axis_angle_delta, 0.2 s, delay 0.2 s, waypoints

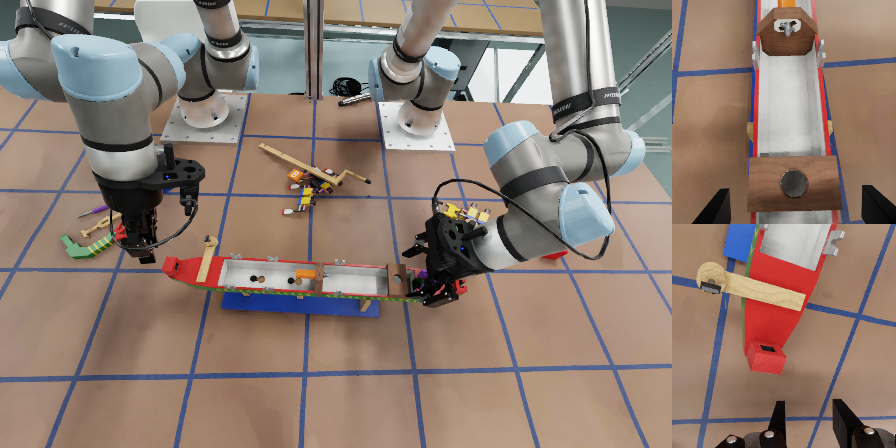R 601 -283 224, 34 -18 -92, 92 28 29, 34. L 621 204 153, -3 -50 -86, -100 6 0, 85. Camera 816 17 706, -50 7 -86, 2 100 6

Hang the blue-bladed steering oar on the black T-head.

right position: -5.2 -14.3 -7.3; rotation: -0.14 0.80 0.58 12.0; gripper: 3.3
left position: 0.0 0.0 0.0; rotation: 0.00 -0.65 -0.76 0.4; gripper: 8.5
